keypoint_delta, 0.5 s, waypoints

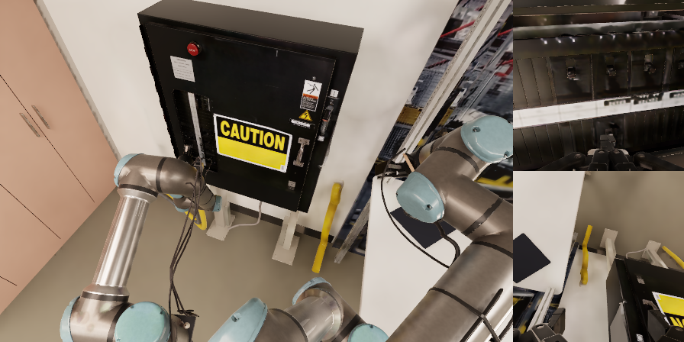R 390 546 465, 4 88 48, -100 0 9, 87. L -308 953 991, 0 12 99, -11 99 -12, 0. Camera 868, 2 75 66, 100 -3 0

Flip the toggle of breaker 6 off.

L501521533501483503498483500
